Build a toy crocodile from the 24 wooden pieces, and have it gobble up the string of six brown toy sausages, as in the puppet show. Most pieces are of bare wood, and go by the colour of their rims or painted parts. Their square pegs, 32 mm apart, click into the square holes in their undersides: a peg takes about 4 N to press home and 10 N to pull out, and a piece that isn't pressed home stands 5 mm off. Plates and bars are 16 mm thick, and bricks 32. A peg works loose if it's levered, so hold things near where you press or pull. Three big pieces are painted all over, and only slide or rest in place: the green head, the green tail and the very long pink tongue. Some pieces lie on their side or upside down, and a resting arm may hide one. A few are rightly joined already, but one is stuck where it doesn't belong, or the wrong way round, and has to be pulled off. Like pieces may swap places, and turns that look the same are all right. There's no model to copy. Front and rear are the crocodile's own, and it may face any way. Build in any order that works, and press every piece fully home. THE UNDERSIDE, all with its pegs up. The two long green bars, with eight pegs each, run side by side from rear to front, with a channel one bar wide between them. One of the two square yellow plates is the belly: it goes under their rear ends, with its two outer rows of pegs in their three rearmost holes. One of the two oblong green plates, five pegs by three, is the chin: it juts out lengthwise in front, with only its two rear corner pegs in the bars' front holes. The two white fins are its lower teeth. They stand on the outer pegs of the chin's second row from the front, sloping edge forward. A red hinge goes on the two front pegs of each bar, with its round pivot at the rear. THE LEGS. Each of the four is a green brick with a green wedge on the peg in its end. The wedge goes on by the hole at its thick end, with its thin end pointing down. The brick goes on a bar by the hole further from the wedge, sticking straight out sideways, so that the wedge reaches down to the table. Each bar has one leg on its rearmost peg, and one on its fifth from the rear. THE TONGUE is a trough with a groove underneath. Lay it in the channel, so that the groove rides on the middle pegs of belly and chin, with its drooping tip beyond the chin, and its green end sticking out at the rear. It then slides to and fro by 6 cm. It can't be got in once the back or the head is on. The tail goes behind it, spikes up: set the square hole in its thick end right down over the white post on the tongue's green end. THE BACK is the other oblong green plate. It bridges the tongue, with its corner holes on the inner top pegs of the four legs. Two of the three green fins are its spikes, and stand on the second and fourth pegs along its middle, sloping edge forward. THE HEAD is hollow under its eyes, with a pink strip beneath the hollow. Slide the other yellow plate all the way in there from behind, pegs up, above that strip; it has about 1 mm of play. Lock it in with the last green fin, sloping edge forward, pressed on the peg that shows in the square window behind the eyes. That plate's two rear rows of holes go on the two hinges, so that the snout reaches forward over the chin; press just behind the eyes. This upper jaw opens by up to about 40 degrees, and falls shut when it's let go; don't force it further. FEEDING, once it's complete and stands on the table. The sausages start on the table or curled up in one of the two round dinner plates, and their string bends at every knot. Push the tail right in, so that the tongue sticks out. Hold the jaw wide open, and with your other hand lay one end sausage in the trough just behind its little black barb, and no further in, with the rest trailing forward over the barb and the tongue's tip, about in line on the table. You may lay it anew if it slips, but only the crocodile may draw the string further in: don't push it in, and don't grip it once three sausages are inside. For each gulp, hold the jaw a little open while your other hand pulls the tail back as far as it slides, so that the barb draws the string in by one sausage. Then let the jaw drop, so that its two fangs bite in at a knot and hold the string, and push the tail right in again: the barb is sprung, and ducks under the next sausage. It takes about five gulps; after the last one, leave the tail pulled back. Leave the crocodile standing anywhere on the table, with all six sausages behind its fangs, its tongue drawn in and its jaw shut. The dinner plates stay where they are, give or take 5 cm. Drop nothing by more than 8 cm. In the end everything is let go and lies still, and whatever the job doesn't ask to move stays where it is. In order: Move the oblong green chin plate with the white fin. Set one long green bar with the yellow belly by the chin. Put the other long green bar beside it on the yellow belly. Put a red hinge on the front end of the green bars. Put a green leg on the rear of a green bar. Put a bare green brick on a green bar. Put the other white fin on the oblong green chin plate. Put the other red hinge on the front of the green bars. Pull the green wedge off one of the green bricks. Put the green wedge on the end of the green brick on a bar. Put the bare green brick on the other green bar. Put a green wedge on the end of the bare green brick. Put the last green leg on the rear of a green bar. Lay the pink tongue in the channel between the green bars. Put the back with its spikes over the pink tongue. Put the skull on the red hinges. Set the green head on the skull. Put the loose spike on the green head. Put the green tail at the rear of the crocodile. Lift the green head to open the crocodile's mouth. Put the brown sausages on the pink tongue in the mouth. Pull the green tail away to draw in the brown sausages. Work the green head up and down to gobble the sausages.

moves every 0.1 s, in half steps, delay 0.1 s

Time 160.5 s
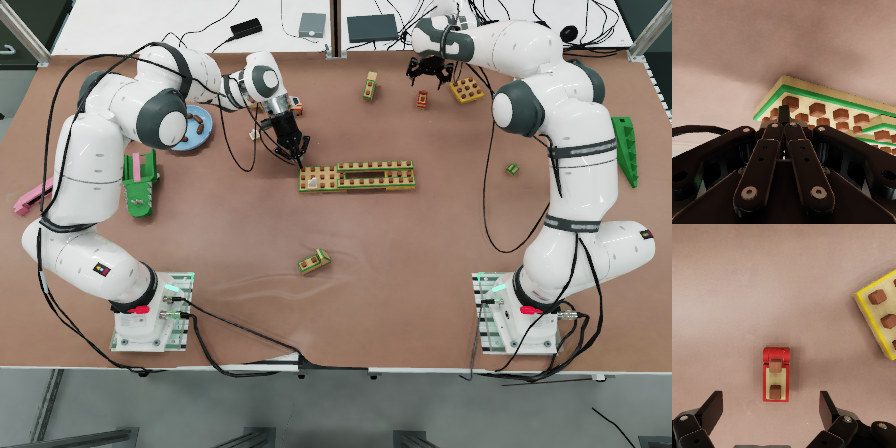C565 R574756501497600499598502479088e606653391 L466764425530573438589501545000e396645382

R505504503 L504544499500494502500
R508500503 L504544499500494502500
R509498505 L504544499500494502500
R508498503 L504544499500494502500
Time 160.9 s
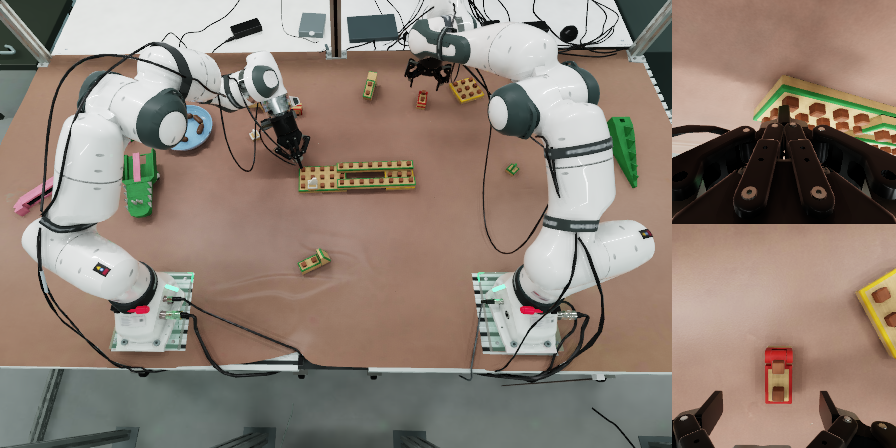C565 R574757501499600499598501478088e605655391 L466764425530573438589501545000e396645382

R506498499 L504544499500494502500
R504498499 L504544499500494502500
L504544499500494502500
L504544499500494502500
